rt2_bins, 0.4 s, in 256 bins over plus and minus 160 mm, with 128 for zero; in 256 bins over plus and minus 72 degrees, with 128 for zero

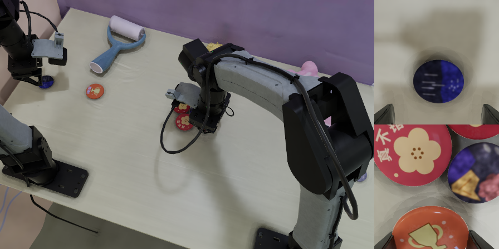R 242 -27 34, 1 1 -100, 99 -14 1, 49. L 235 446 50, 3 1 -100, -88 -48 -3, 61. Camera -101 -67 711, 42 11 -90, 30 -95 2

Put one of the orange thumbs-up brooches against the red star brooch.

0 128 128 128 128 128 128 139 131 123 125 127 128 125 95
